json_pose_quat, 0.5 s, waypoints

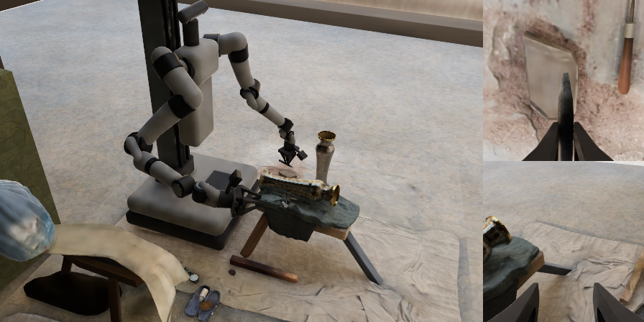R 443 -368 479, 86 48 -16, 48 -88 -4, 34. L 321 430 89, -3 -1 -100, -40 -92 2, 10. Base. Camera 798 -1384 1372, -31 76 -56, 93 38 0
{"right": {"position": [0.443, -0.368, 0.479], "rotation": [0.174, -0.740, -0.176, -0.626], "gripper": 0.034}, "left": {"position": [0.321, 0.430, 0.089], "rotation": [0.007, 0.979, -0.203, -0.013], "gripper": 0.010}, "base": [0.000, 0.000, 0.000]}

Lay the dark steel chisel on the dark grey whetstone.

{"right": {"position": [0.443, -0.368, 0.477], "rotation": [0.176, -0.741, -0.175, -0.624], "gripper": 0.036}, "left": {"position": [0.320, 0.433, 0.075], "gripper": 0.000}, "base": [0.000, 0.000, -0.001]}
